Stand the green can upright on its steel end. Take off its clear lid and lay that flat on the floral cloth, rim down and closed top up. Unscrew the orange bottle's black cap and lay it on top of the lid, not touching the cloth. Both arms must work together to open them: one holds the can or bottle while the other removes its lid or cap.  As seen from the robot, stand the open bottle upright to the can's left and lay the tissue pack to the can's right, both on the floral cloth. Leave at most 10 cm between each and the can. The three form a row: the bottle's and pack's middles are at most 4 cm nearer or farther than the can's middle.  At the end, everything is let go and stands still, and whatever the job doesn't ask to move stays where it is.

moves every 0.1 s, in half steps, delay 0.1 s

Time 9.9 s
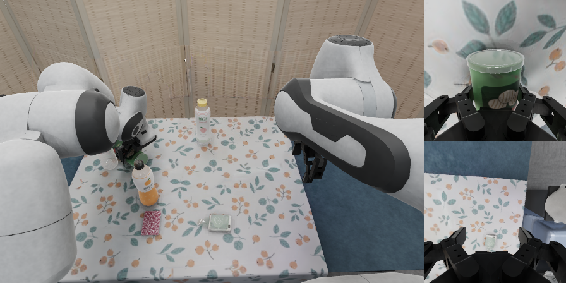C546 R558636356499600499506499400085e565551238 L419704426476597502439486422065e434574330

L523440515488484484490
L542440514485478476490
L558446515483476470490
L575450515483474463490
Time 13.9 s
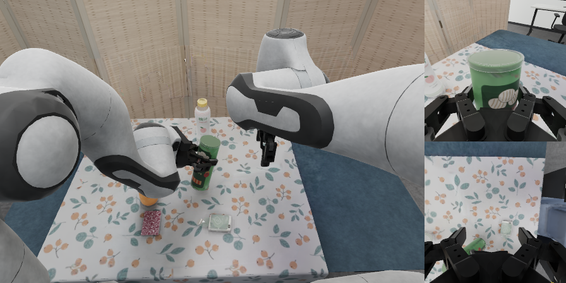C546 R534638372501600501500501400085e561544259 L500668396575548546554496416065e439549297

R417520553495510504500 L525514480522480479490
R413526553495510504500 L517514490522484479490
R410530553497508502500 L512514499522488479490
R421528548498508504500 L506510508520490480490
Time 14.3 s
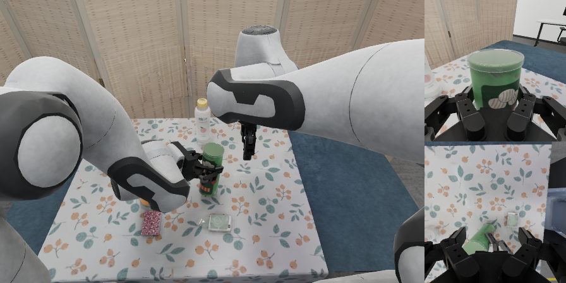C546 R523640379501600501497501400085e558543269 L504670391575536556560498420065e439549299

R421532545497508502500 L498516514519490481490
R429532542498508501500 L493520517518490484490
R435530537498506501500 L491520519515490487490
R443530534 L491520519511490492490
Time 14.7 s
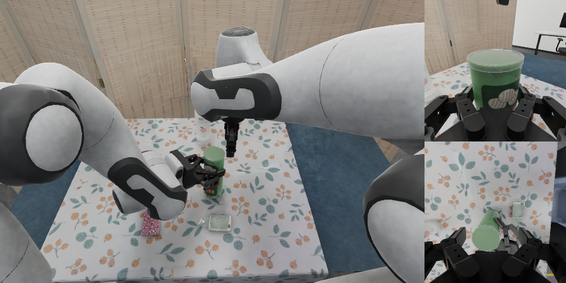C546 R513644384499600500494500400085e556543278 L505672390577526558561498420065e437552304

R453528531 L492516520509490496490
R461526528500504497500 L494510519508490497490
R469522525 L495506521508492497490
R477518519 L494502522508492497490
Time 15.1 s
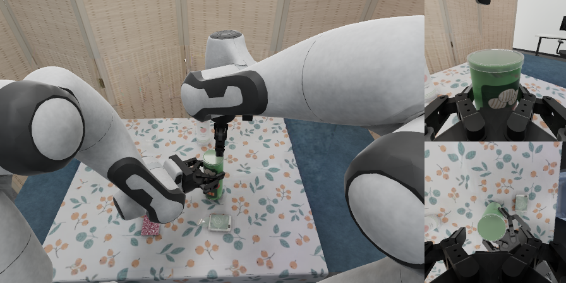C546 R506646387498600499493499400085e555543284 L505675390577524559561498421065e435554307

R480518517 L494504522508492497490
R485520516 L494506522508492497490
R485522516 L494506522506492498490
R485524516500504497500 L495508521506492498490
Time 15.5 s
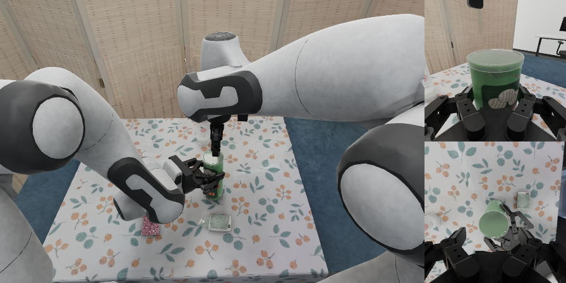C546 R504648388499600499493499400085e554544287 L505675390577523559561498421065e435554308

R483524515 L496508522507492500490
R486520515 L496506522507492500490
R489514513 L495504524507492500490
R493510510 L496502525506492498490
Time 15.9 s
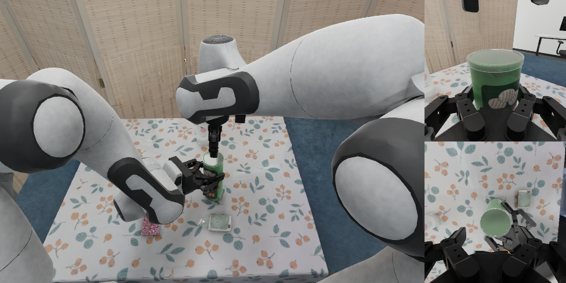C546 R503650389498600499492499400085e554544289 L505676389577523559561498421065e435554309

R494508509 L496502525506492498490
R494508509 L496502525506492498490
R494508509 L498502521506494498490
R493508507 L501504514
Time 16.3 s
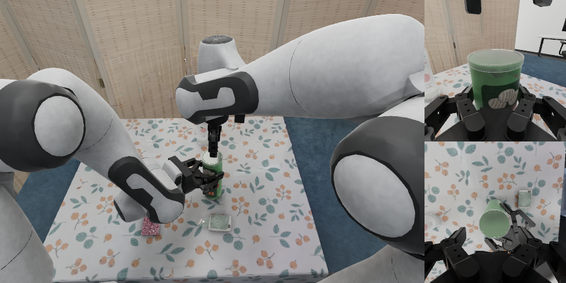C546 R503650389499600499491499400085e553544289 L504676391576522561563499422065e434555309

R495508506 L503504508
R498506504 L504502502
hold
hold
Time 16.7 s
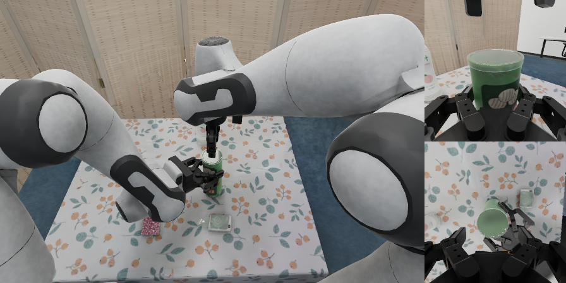C546 R502651390500600499491499400085e553545291 L504677393575520563564500423065e434556311

R503496500
R502496499
R503496498
R503498498
R503498498
R503498498
R503498498
R503498498
R500518497
R499534496
R496546495
R496552495
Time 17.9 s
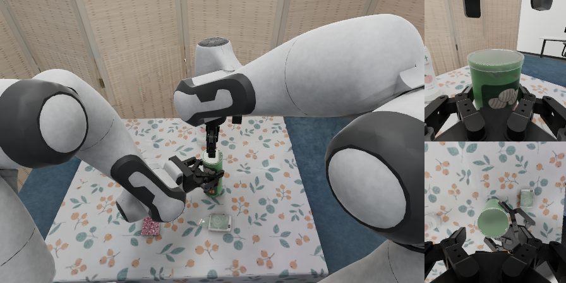C546 R502652390500600500491500400085e553545292 L504677393575520563564500423065e434556311

R495552496
R493544497
R493538497
R493532497
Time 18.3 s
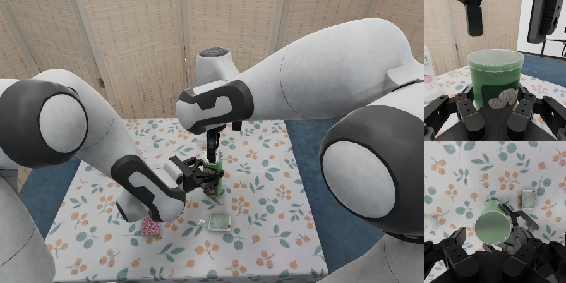C546 R502658390500600499491499400085e552546294 L504677393575520563564500423065e434556311

R493530497
R495530496
R495528496
R495522496
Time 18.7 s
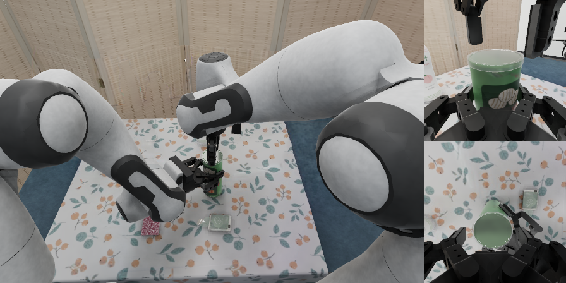C546 R502661390500600499491499400085e552546296 L504677393575520563564500423065e434556311

R495516496
R493512497
R493512497
R493512497
R495510496
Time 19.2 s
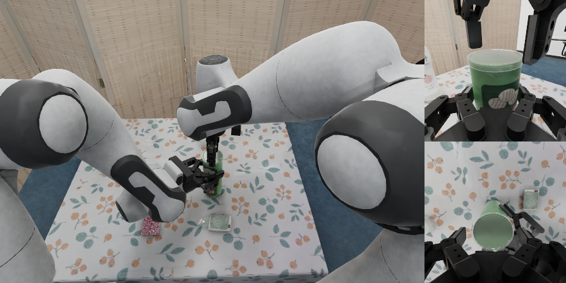C546 R501662390500600500491500400085e552546296 L504677392575521562564500423065e434556311

R498508497
R500504500
hold
hold
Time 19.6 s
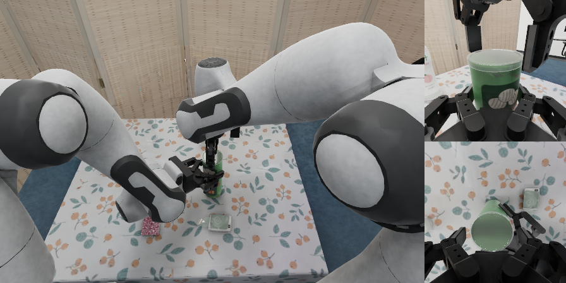C546 R501664390500600499491499400085e552546297 L504677392575521562564500423065e434556311

hold
R501498502500500500460
R501498502500500500460
R501498502500500500460
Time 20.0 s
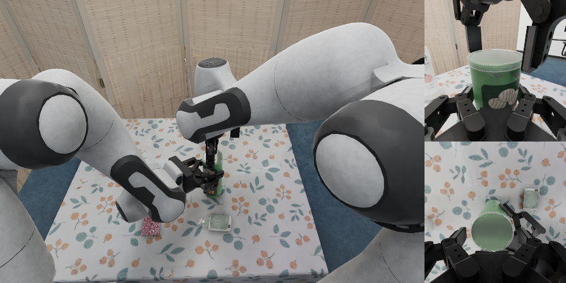C546 R501664390500600500491500400076e552546297 L504677392575521562564500423065e434556311

R501498502500500500460
R502500499500500500460
R502500499500500500460
R502500499500500500460
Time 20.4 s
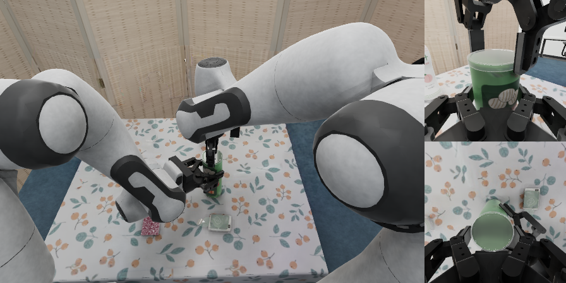C546 R501664390500600500491500400067e552546297 L504677392575521562564500423065e434556311

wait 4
R502496499
R502492499
R502486499
R502480499
R502472499
R502462499
R502446499
R502430499
R502434499
R500444497
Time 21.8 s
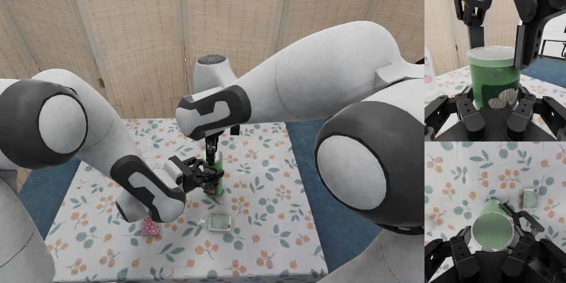C546 R501661390500600500491500400067e552546296 L504676392575520562564500423065e434556311

R503462493
R503478490 L501498504
R500486490 L501498504
R500486490 L501498504
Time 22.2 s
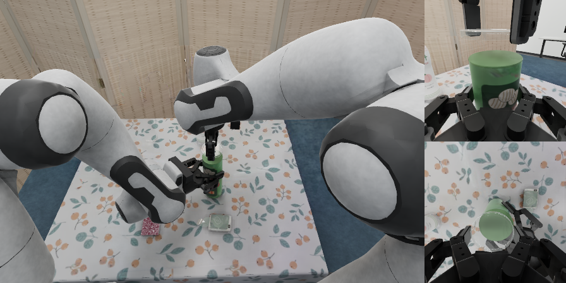C546 R501657391500600501491501400067e552545294 L504677392575521562564499423065e434556311

R500486493 L501498504
R498486494 L501500504
R498490497 L501500504
R499494498 L501498504
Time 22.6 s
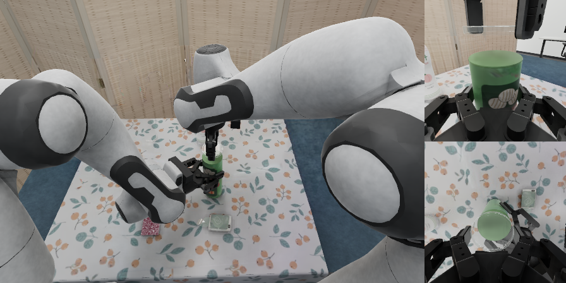C546 R501656390501600500491500400067e552545293 L504677392575521562564499423065e434556311

L501498504
hold
R500504500
R500504500
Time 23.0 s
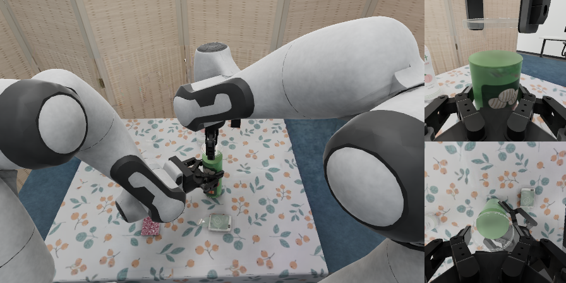C546 R501654390500600500491500400067e553545292 L504677392575521562564500423065e434556311

R500504500
R500504500
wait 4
L499500498500500500520
L499500498500500500520
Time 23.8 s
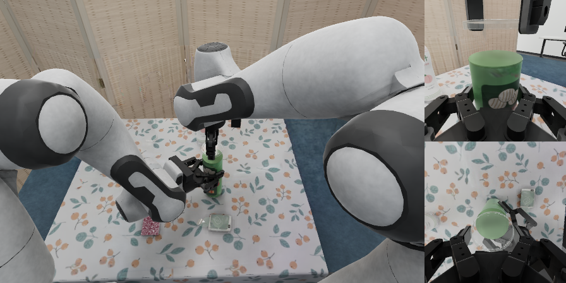C546 R501654390500600500491500400067e553545292 L504676392575521562564500423065e434556311

L480500482500500500520
L461500467500500500515
L441504446
L427504427499504498500
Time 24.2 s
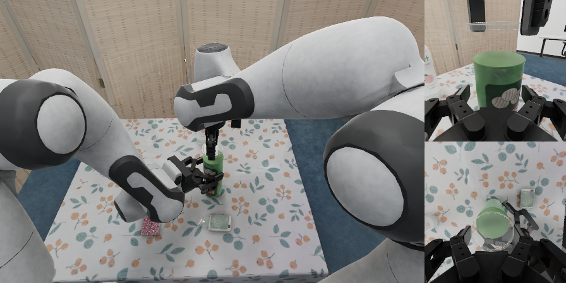C546 R501655390500600500491500400067e553545292 L503676392575521562564500423085e434556310

L439502433
R491498491 L443504425499508498500
R484496482 L448504419498514497500
R480494475500498500490 L453506415498516497500
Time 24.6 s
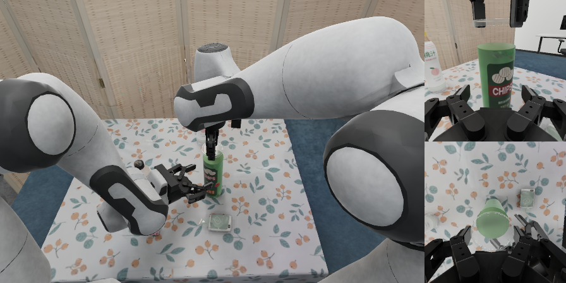C546 R501655390500600500491500400067e553545292 L495678384577522561562502421085e432553307

R471490460 L447508413496518495500
R465486449502496499490 L444510409496518495500
R464482440 L441510409496520495500
R474480447 L457504430496512495500
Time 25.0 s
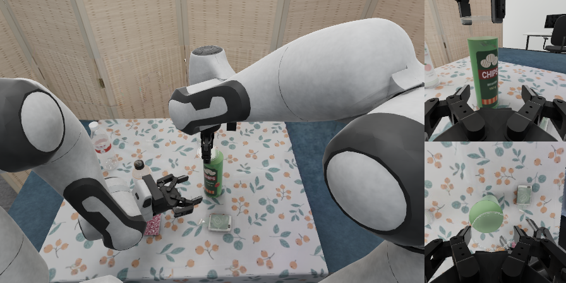C546 R497655386499600498494498400067e552545291 L487680371583522550551503414085e428553304

R479486441 L450502438496512495500
R479496434503502498490 L444500439496514495500
R475504424 L430500434496518495500
R480502438 L441498449496510495500
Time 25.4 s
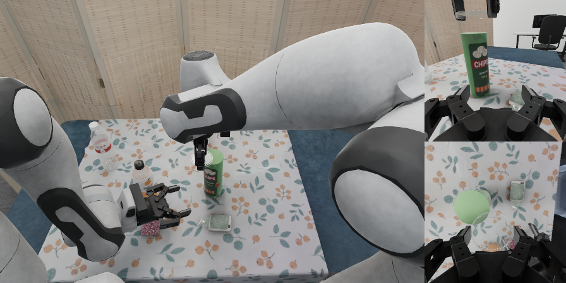C546 R492655379499600498496498400067e552544288 L479682363588522542543503410085e424553303

R483514439506502498490 L436496455495508494500
R483524439507500500490 L433496459495510494500
R483536433507500500490 L424496456495512494500
R487528445507502500490 L436494473495508494500
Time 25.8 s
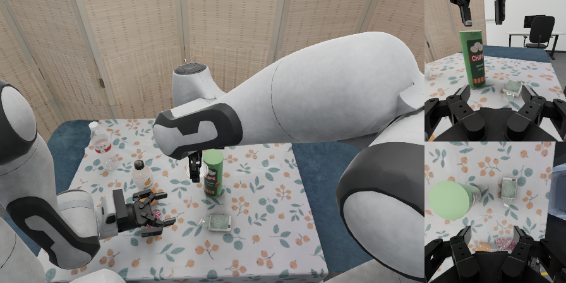C546 R489658372500600497498497400067e551544285 L470682357590522537537503407085e420553302

R489534444507502500490 L429494484496506495500
R489540444507502500490 L426496490495508494500
R488550439507502500490 L415496492495512494500
R491538450507502500490 L432498495495508494500
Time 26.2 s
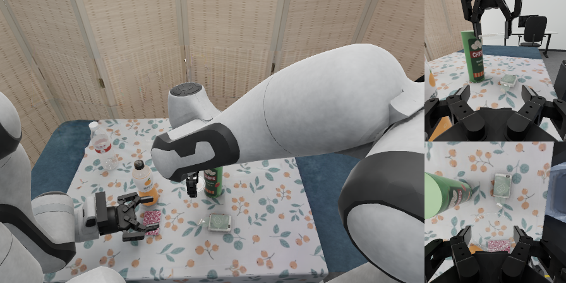C546 R487666364500600497501497400067e551544284 L459682353592523532533503406085e416553300

R489544451 L430504509495510494500
R486550453504502499490 L430510519494512492500
R481562450 L420514526494516492500
R482550461503502500490 L436516524493512490500
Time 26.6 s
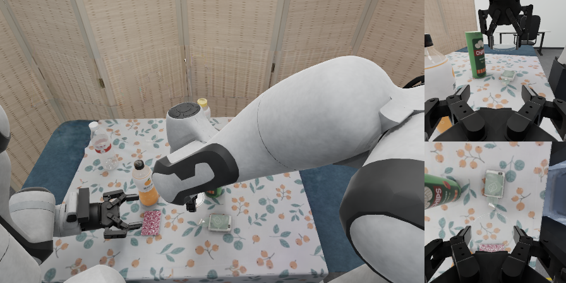C546 R486673357500600498502498400067e550544284 L448680353593524528527504404085e413553298

R479560464503500500490 L441522538493512490500
R475566466 L446524549493516490500
R473574463504498499490 L445526560493518490500
R476560470 L456524549494516492500
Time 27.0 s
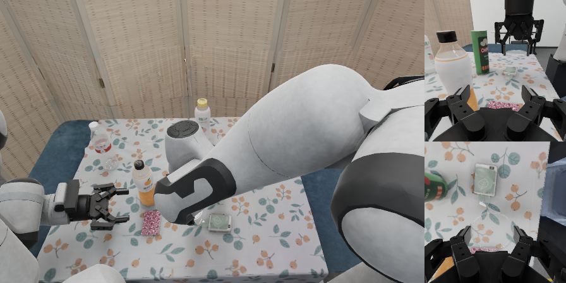C546 R485681351499600498502498400067e548545286 L438680358595524522521504402085e408557302

R475564469 L458526558494516492500
R474568472 L463528561493516493500
R474566472 L467526563493516493500
R476568473503498500490 L471526566493518493500
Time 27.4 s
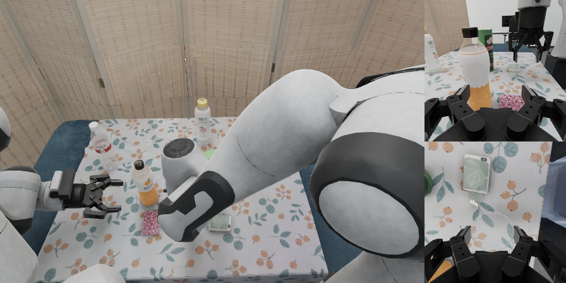C546 R482691345500600499504499400067e545547293 L430682368596523515514504401085e403564308

R478564476 L476526559493518493500
R481558484 L480528551493516493500
R485542489 L487526534493512493500
R486536495 L500524520493510493500
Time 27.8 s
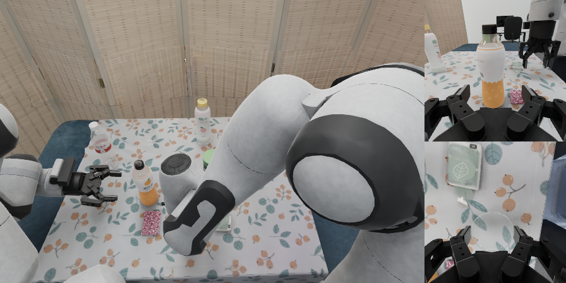C546 R481700342500600499505499400067e542549300 L425683377597523508508504400085e400569314

R487530499 L509520509493508493500
R487528502 L514516502491506494500
R485528503 L516514501492506496500
R484528502 L513514501492506496500
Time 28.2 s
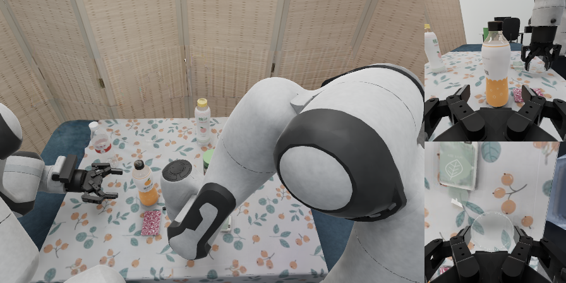C546 R481704341500600499505499400067e540551304 L425684380597522506506503400085e398572316

R482528503 L513514501492506496500
R481526504 L511514502492506496500
R481524504 L511516502492506496500
R482518506 L510516500492504496500
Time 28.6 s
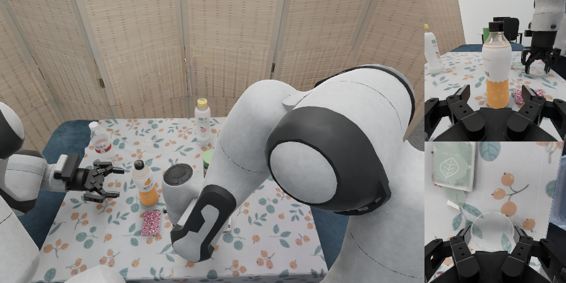C546 R482707341500600499505499400067e539553306 L426684380597522505505503400085e399572316

R482512506 L508516497492504496500
R482508506 L506516495492504496500
R482506506 L505516496492504496500
R482504506 L505516496492504496500
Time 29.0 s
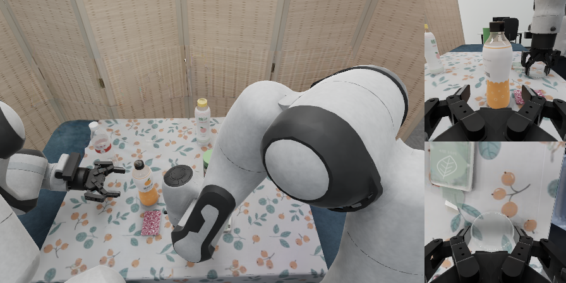C546 R481708341500600498505498400067e538554307 L427684381597522505504503400085e399573317

R482504506 L505516496495504496500
R484506505 L502512499
R488506501 L499506498
R494504502
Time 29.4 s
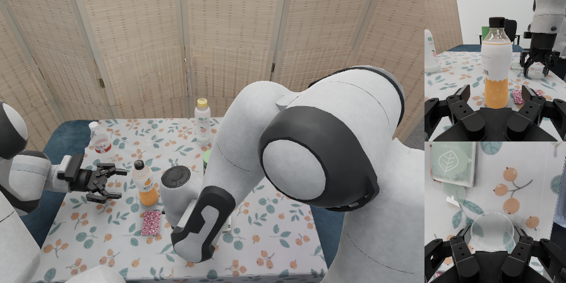C546 R480708341500600500505500400067e537554308 L428686380598521502502500400085e398575318

L496496498
L497494500
L499494498
L502496499
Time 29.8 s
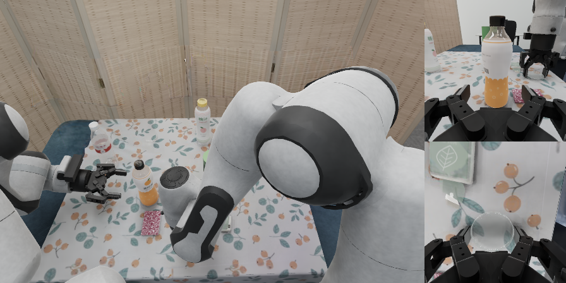C546 R479709341500600500505500400067e537555309 L427686381598520502502500400085e398576319

L503496498
L503496498
L502496499
L500496497
L500496497
L500498497
L502500496
L502500496
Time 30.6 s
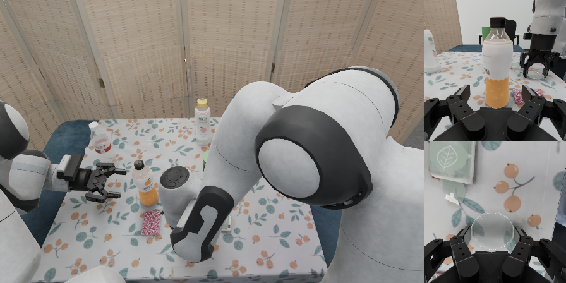C546 R479709341500600500505500400067e537555309 L427685381598521502502500400085e398575319

L504500495
L502500496
hold
hold
hold
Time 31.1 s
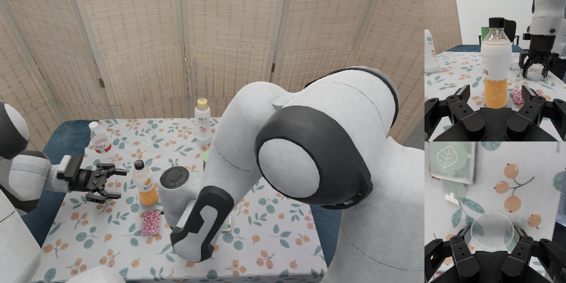C546 R479709341500600500505500400067e537555309 L428685380598520502502500400085e398575318

hold
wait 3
R502496499500498500518
R503496498500498500518
R503472498500500500518
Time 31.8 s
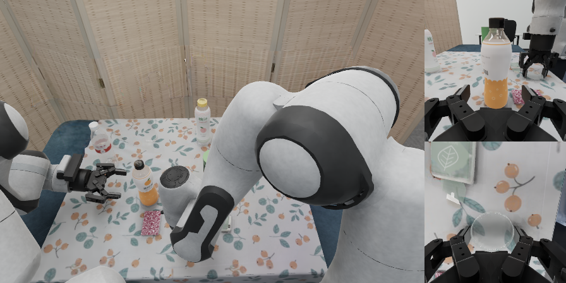C546 R479708342500600500505500400069e537554308 L427685380598521502502500400085e399575318

R503448498499502498513
R500422503499512498500
R497404510499520498500
R499422508500516497500
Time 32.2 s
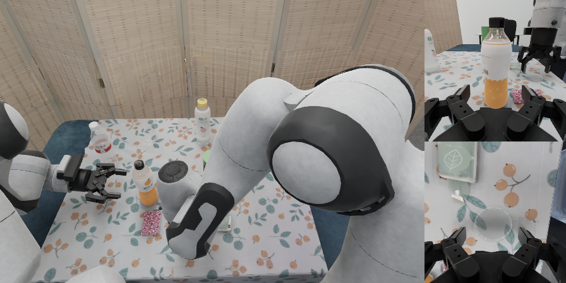C546 R478702342499600500501500400085e540552304 L427685380598521502502500400085e399575318

R492422513499518498500
R485426516497524500500
R475426520496528501500
R462424533496530501500
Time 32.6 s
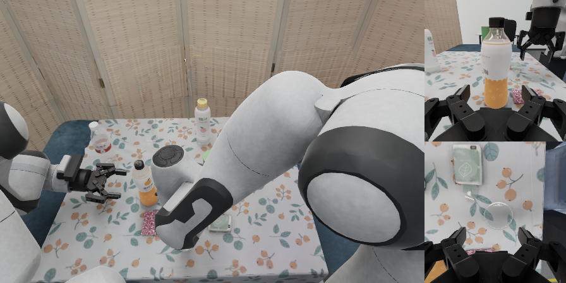C546 R477690345500600502491502400085e544547295 L427685380598521502502500400085e399575318

R451426541496532501500
R443428544494534502500
R452450530492526503500
R452454532492528503500
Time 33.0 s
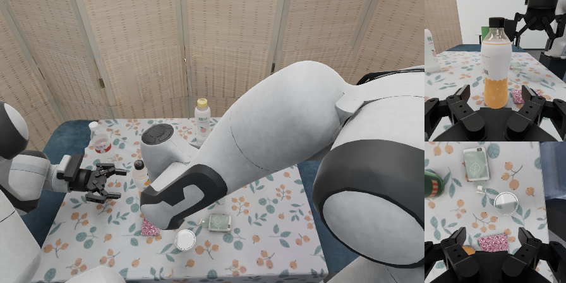C546 R472679352501600504477504403085e545546291 L427685380598521502502500400085e399575318

R450456536491530501500
R441450545491532501500
R449464535491524501500
R442466539490524503500 L510502500
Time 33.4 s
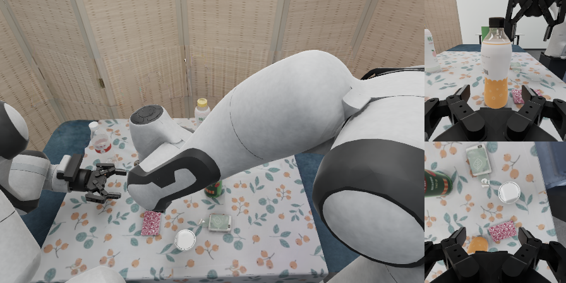C546 R468670358501600504465504406085e545546291 L427685380598521502502500400085e399575318

R438472545490526503500 L519504499
R429470552490530503500 L527504500
R439484542490524503500 L524504502
R434484545491524501500 L527502503
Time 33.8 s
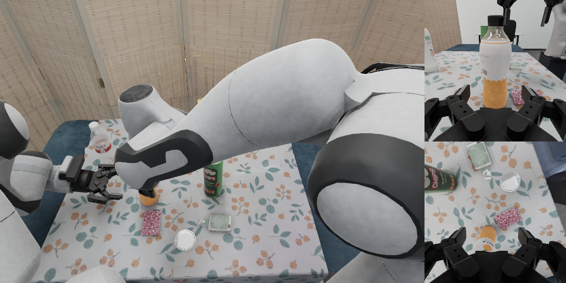C546 R462662364500600504454504411085e544547293 L429686380598521501502499400085e399575319

R431482548490524500500 L531500505
R429478552492526499500 L532500507
R422474556492526499500 L542498507
R422478556493526500500 L545496507
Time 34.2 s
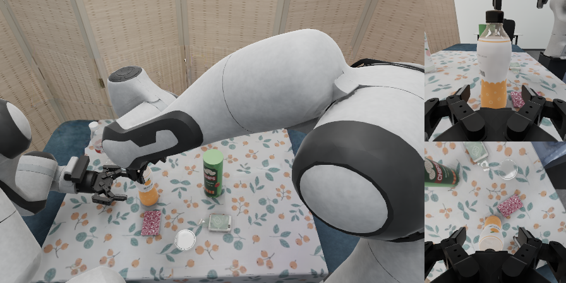C546 R456656371500600503443503418085e542549298 L433687379598521500501499400085e400575319

R431490548493522500500 L542494507
R436504541492520499500 L545492507
R444514536492520499500 L543492508
R453520527492516499500 L535492507
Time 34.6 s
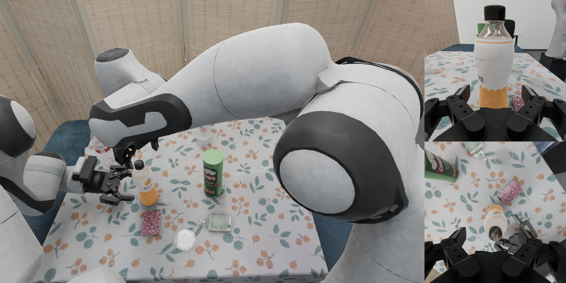C546 R449650378499600503434502425085e539551303 L439688379598521500500499400085e402574320

R461532518493510497500 L529492506
R470540510493506497500 L522492506
R475544503493504497500 L517492507503494500500
R478546501494504499500 L517492507503494500500
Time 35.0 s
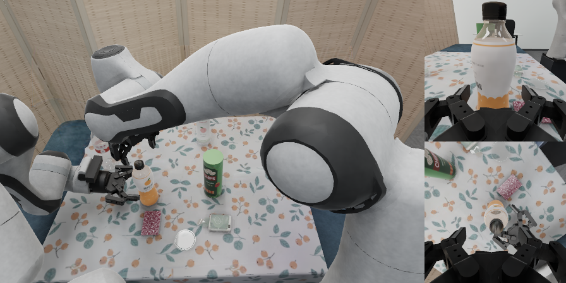C546 R447651380499600502430501428085e537554307 L443688379598521500500498400085e403573320

R477544502 L517494507
R478544504 L519492509
R477544502 L519492509
R477538502 L514492509
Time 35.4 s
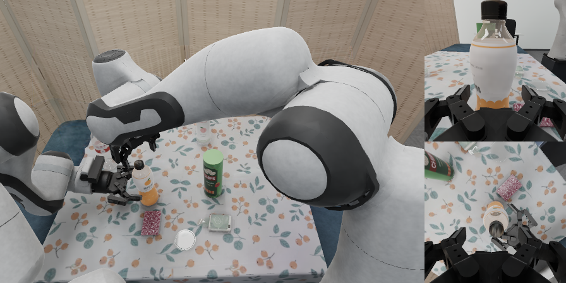C546 R447654380500600501430501429085e536555308 L445688379598521501501498400085e404572319

R478534501 L510494507
R478530501 L506494508
R480526500 L504494509
R480526500 L504494509
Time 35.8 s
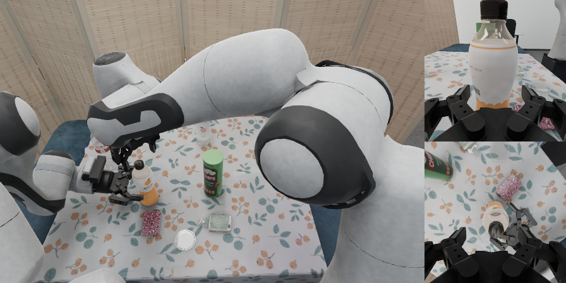C546 R447655380500600501430500429085e536555309 L446688379598521501501498400085e404572320

R481526501 L504492509
R481524501 L505494506
R485518503 L502496503
R489508505
